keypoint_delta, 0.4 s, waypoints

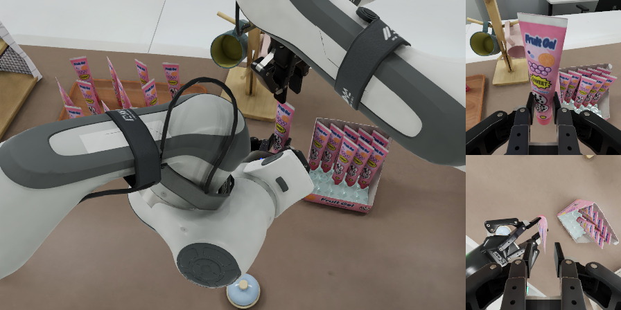R 82 477 455, 1 100 0, 78 -1 63, 30. L 79 602 445, 32 47 83, 93 1 -36, 26. Camera 851, -1 82 57, 100 1 0

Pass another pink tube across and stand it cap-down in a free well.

R502536507496498486500502495 L500500500476500509524500491
